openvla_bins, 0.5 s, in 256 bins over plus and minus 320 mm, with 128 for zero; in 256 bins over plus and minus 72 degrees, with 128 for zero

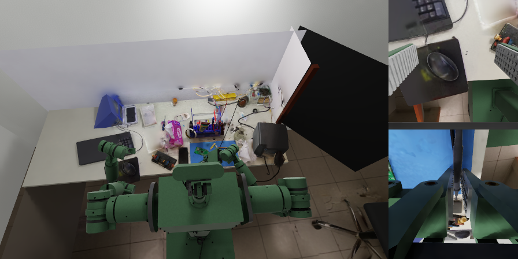R 41 248 1443, -56 40 73, -4 87 -50, 8. L -431 149 1308, 1 21 98, 100 -5 0, 85. Camera 1395, -2 -50 -86

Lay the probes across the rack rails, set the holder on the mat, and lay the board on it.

128 128 128 128 128 128 11 128 128 128 128 128 128 255
